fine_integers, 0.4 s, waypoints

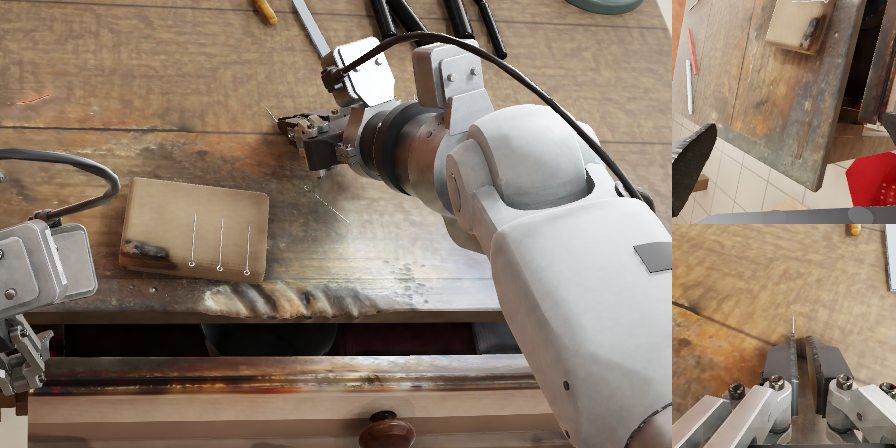R 835 53 9, 57 55 -61, 69 -72 0, 11. L 563 188 95, 74 -3 -67, -59 -50 -64, 100. Camera -6 -7 831, 67 0 -74, 19 -97 17
83451,5337,867,-23752,-9498,-11660,1072,56258,18779,9541,-22078,12976,-10048,10005

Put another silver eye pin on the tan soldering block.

83271,5479,238,-23763,-9590,-11603,0,56250,18805,9515,-22050,12990,-10030,10040
